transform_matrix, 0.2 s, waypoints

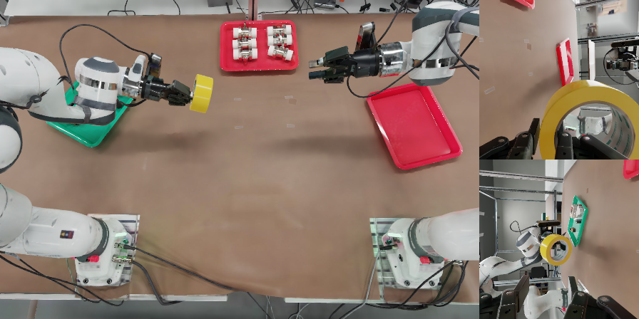R 454 -162 341, -1 98 -21, 0 -21 -98, 46. L 431 193 226, -9 -93 -34, -6 -34 94, 19. Camera -53 32 1047, 32 2 -95, 0 -100 -2
right matrix: 1.000 -0.004 -0.009 0.454 0.008 -0.206 0.978 -0.162 -0.006 -0.978 -0.206 0.341; gripper: 0.046
left matrix: 0.994 -0.064 -0.093 0.431 -0.109 -0.339 -0.935 0.193 0.029 0.939 -0.343 0.226; gripper: 0.019

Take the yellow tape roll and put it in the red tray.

right matrix: 1.000 -0.002 -0.012 0.454 0.012 -0.155 0.988 -0.127 -0.004 -0.988 -0.155 0.329; gripper: 0.047
left matrix: 1.000 -0.025 -0.012 0.455 -0.014 -0.096 -0.995 0.107 0.024 0.995 -0.097 0.229; gripper: 0.000
